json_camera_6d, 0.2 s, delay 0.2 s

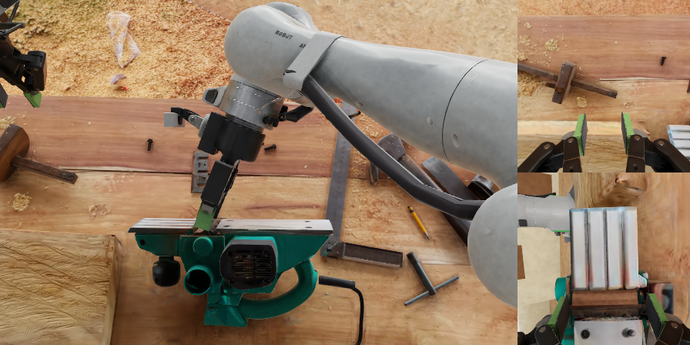R -84 77 812, -38 92 11, 5 -10 99, 88. L -351 -111 765, 0 41 91, 100 0 0, 44. Camera 865, 0 -41 -91
{"right": {"position": [-0.084, 0.077, 0.812], "rotation": [-0.925, -0.381, 0.007, 0.050, -0.102, 0.994], "gripper": 0.088}, "left": {"position": [-0.351, -0.111, 0.765], "rotation": [0.004, -0.911, 0.412, 1.000, 0.004, 0.000], "gripper": 0.044}}

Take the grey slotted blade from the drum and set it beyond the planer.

{"right": {"position": [-0.083, 0.083, 0.810], "rotation": [-0.926, -0.378, 0.010, 0.050, -0.095, 0.994], "gripper": 0.087}, "left": {"position": [-0.352, -0.111, 0.765], "rotation": [0.003, -0.911, 0.412, 1.000, 0.004, 0.001], "gripper": 0.044}}
